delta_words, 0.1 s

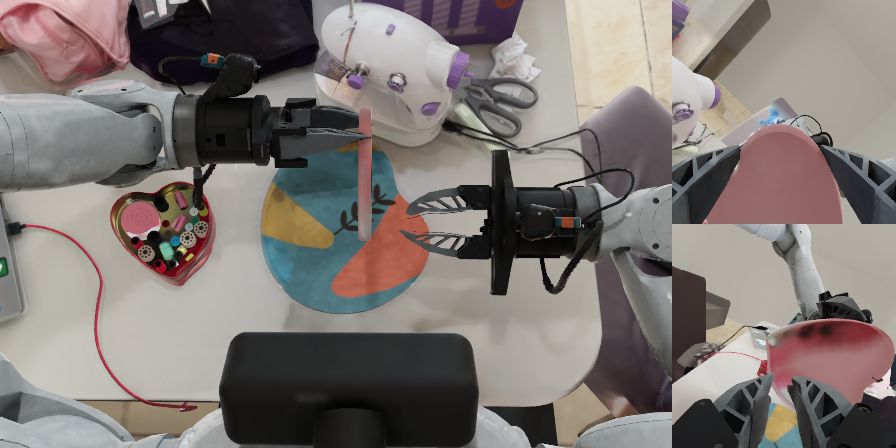R 45 733 301, -100 0 3, 3 -36 93, 19. L -13 681 383, 100 0 -2, -2 -71 -70, 68. Camera 886, -5 92 38, 100 5 0

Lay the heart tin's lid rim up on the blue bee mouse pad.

R left 13 up 2 near 9 tipaway 1 ccw 1 tipleft 1 close 1 L right 0 tipaway 0 close 5
